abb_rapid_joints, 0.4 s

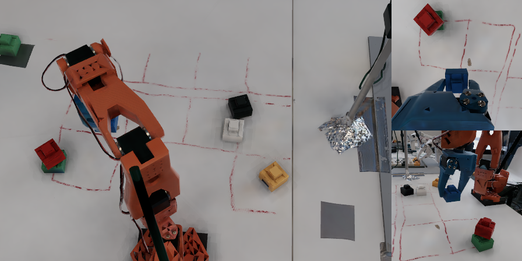R joints -37 -1 4 89 -33, 164 110 86, 0 -4 -100, 100 2 0, 30. Camera -212 -52 763, 47 4 -88, 8 -100 0
MoveAbsJ [-37.1,-1.3,4.1,88.5,-33.3], vmax, fine, tool0;
g_MoveTo 30.2;

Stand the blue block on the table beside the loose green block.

MoveAbsJ [-71.1,-8.6,17.8,81.5,-32.9], vmax, fine, tool0;
g_MoveTo 13.6;
